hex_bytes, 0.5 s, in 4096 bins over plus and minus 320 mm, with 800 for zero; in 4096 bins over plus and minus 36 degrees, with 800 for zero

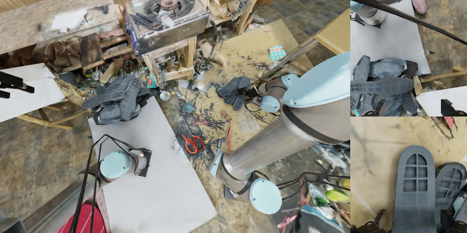R 412 770 427, -28 92 28, -86 -37 36, 88. L -582 298 223, -3 98 17, -98 0 -17, 88. Camera 802, -9 93 36, 100 9 0

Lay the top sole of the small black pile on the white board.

8018017FF7FD80B7E5A33800800800800800800000
